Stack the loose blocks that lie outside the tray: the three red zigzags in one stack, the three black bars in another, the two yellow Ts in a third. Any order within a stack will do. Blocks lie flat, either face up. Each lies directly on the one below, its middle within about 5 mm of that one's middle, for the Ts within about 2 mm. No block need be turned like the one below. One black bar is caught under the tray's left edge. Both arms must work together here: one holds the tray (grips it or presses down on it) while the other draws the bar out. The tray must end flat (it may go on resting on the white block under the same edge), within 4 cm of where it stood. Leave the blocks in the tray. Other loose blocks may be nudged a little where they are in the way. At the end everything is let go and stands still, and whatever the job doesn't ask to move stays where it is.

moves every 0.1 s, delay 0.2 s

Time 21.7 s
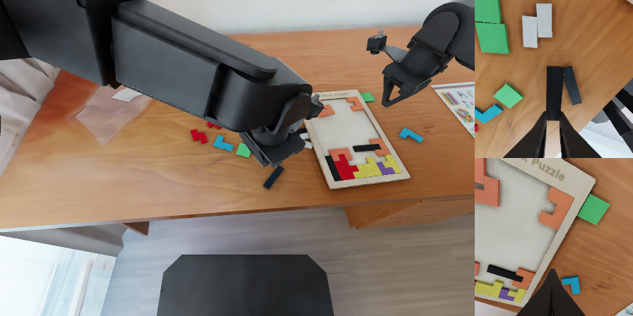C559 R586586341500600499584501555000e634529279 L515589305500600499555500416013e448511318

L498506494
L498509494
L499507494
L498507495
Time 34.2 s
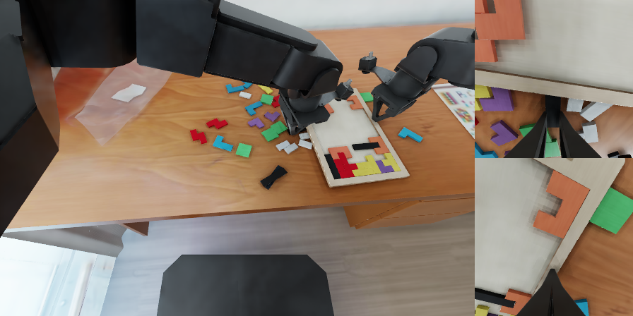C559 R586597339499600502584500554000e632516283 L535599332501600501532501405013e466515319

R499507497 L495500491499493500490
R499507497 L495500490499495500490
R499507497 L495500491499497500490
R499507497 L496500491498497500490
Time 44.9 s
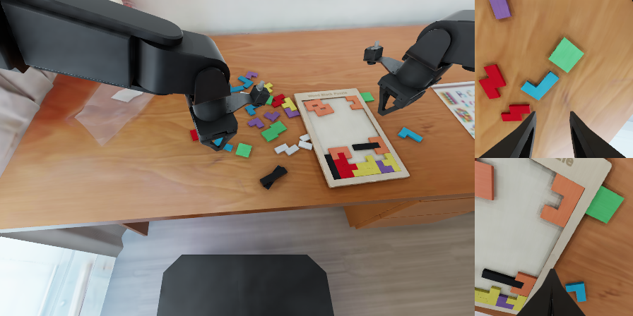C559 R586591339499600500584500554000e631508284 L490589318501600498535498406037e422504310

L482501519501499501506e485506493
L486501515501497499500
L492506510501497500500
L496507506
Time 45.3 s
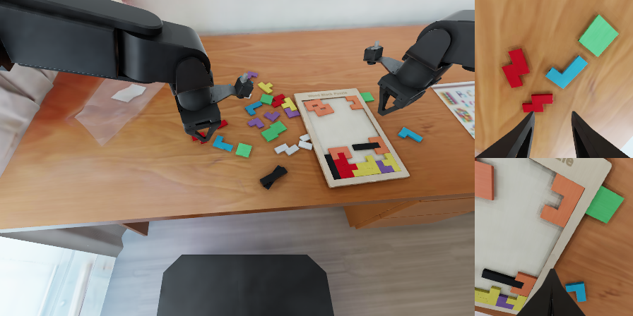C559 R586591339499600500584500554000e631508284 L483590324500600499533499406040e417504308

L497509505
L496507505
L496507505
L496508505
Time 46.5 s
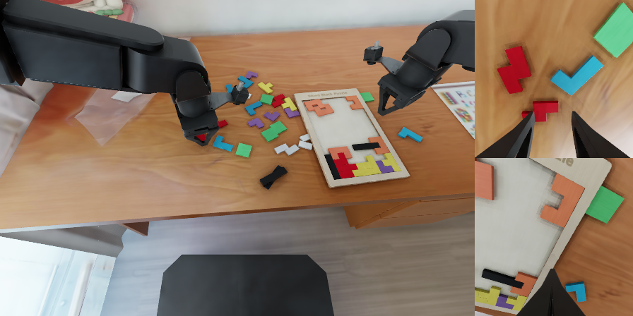C559 R586591339499600500584500554000e631508284 L482595325500600499534500406040e416509308

L498500504
L498500502
hold
hold
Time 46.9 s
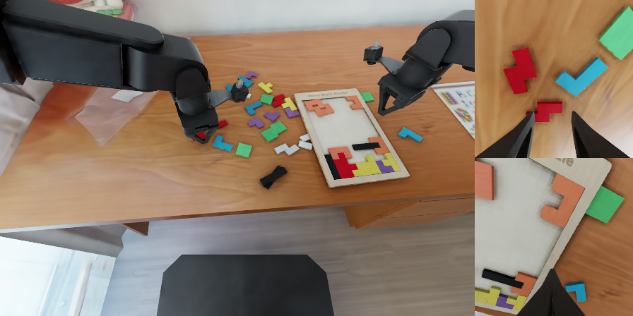C559 R586591339499600500584500554000e631508284 L482595326500600500535500406040e416509308

hold
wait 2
L502501502
L504503504
L504502503
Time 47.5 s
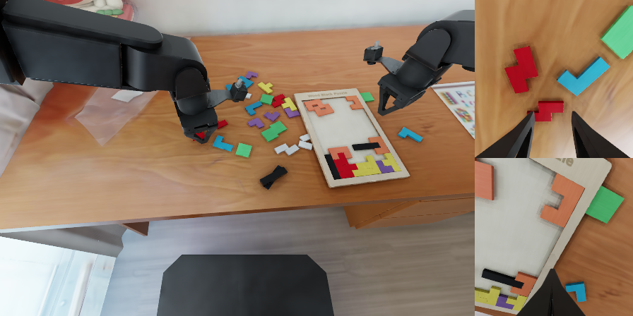C559 R586591339499600500584500554000e631508284 L482595326500600500535500406040e415509307

L504503501
L505503499
L505505499
L505507499
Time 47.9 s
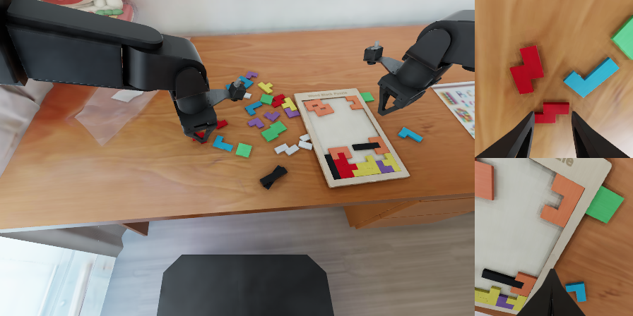C559 R586591339499600500584500554000e631508284 L481596327499600500536500407040e415510308

L504507498
L504506498
L503503498
L503502499
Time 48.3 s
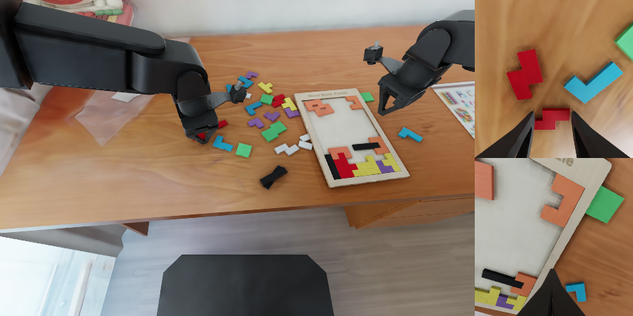C559 R586591339499600500584500554000e631508284 L482598328500600500536500407040e416511308

L503502498
L503501498
L503501498
L502501498
L501501499
hold
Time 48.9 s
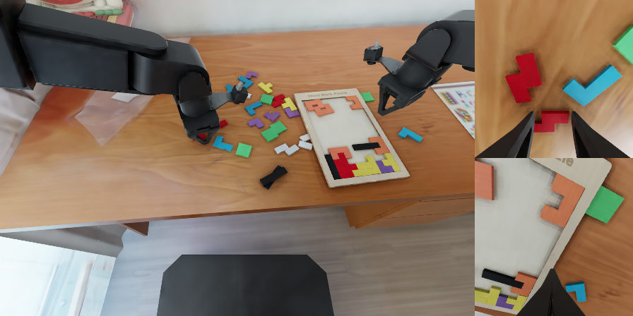C559 R586591339499600500584500554000e631508284 L482598328500600500536500407040e416512308

hold
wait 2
L500500500500500500480
L500500500500501500480
L500500500500501500486
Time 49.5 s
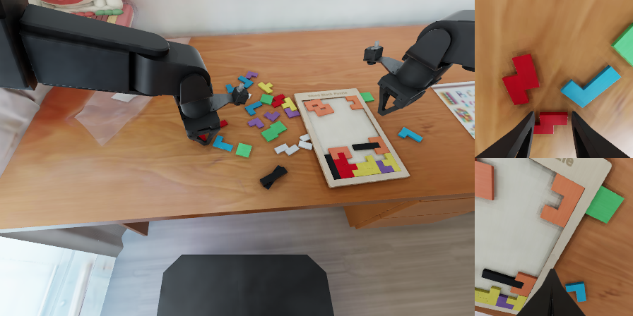C559 R586591339499600500584500554000e631508284 L483598327500600500535500406037e417512308

L500499500500500500493
L500498500500500500493
L500495500500500500493
L500491500
L500488499
L507478506
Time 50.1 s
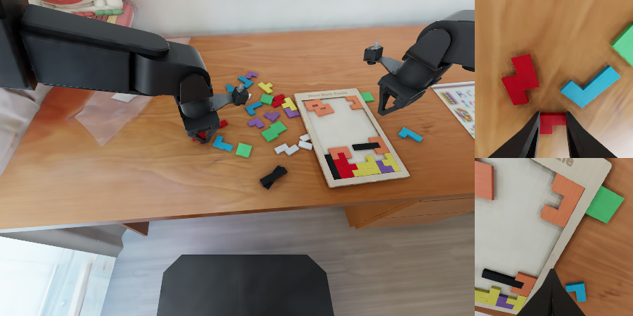C559 R586591339499600500584500554000e631508284 L483598327500600500535500406028e417511308

L513470512
L522471521502501498490
L524478524502500498490
L518486521
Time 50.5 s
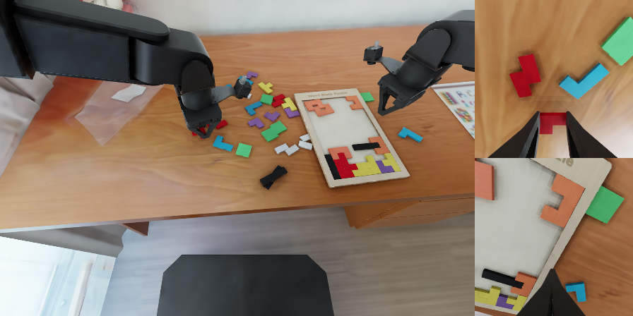C559 R586591339499600500584500554000e631508284 L485593328499600498535498406028e419509309

L514492517
L512495515
L510496511
L506500506
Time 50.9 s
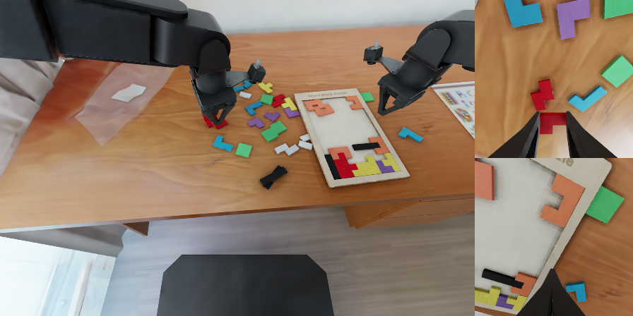C559 R586591339499600500584500554000e631508284 L491590335499600499535499406028e424507312

L503502503e504496501
L502505501e504497501
L500504499
L500502502
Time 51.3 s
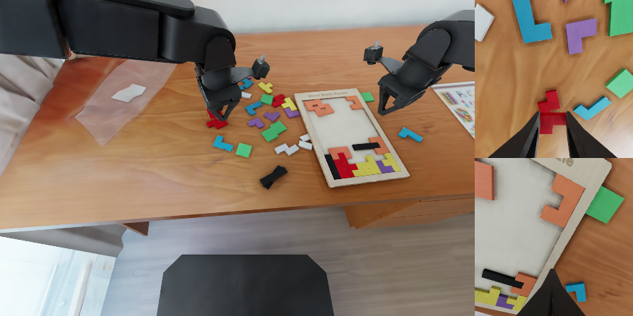C559 R586591339499600500584500554000e631508284 L493591337501600499535499406028e427507313

L500504502
L500503501
L500503500
L500504499
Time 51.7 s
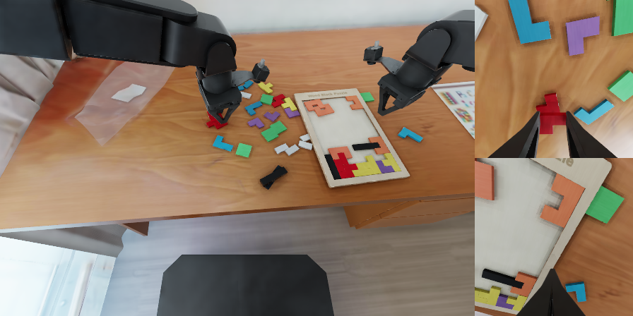C559 R586591339499600500584500554000e631508284 L493593337500600500535499406028e428507313

L500504499
L499503499
hold
hold
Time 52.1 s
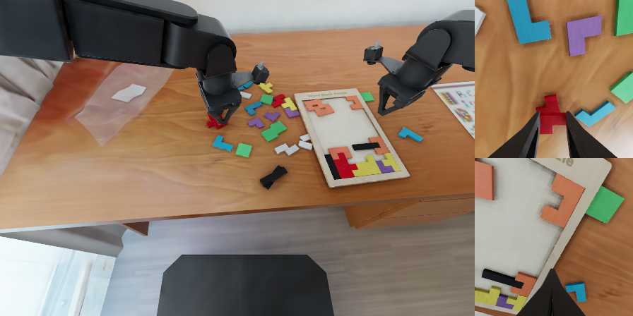C559 R586591339499600500584500554000e631508284 L493593337500600500535500406028e428508313

hold
L500503499
L501505498
L501507497
L501508498
L500506499
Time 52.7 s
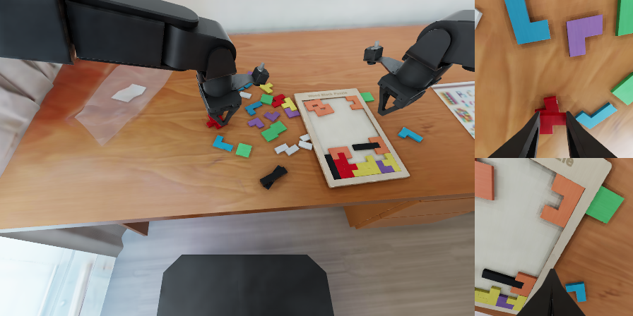C559 R586591339499600500584500554000e631508284 L493594337500600500535500406028e428508313

L500505500
hold
hold
hold
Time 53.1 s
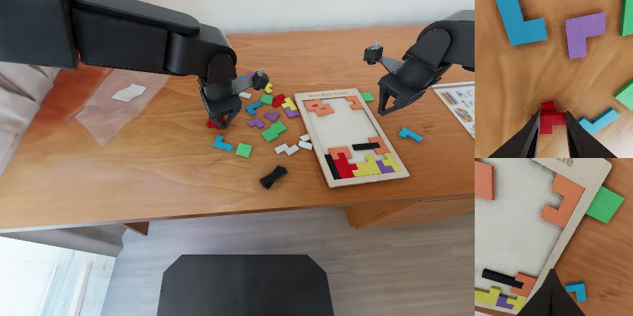C559 R586591339499600500584500554000e631508284 L493597336500600499535499406028e429510314

hold
L500500499500501500517
L500500500500501500517
L500499500500500500514
hold
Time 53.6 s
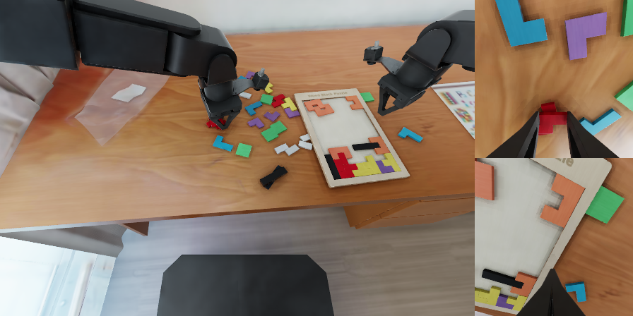C559 R586591339499600500584500554000e631508284 L493597337500600500535500406034e429510314

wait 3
L500497500
L500495500
L500491500
L500487500
R491498503500495500514 L491485496
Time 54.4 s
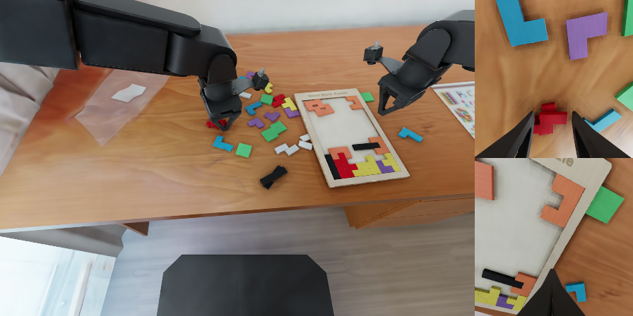C559 R586591339499600500584500554000e631508284 L493597337500600500535500406041e429510314

R481496506500491500509 L483483491501502499500
R469495512500489500516 L474484486
R462496516501489499508 L472486486501502500500
R467497515501492499506 L477489487
